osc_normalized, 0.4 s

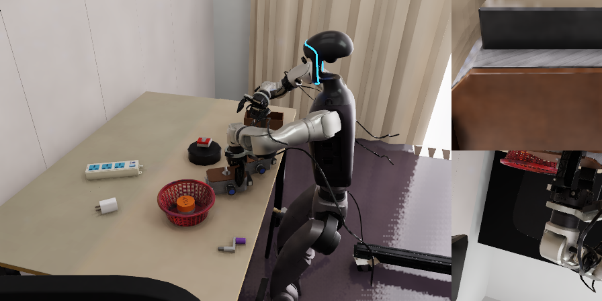R 304 -105 146, 16 95 -26, -97 11 -21, 81. L 257 147 39, -1 0 -100, -54 84 1, 74. Camera -97 1120 756, 32 -80 -51, -93 -37 0

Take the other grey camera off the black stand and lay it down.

[0.000, 0.000, 0.000, 0.000, 0.000, 0.000, -1.00, 0.000, -0.004, -0.056, 0.000, 0.000, 0.000, 0.19]
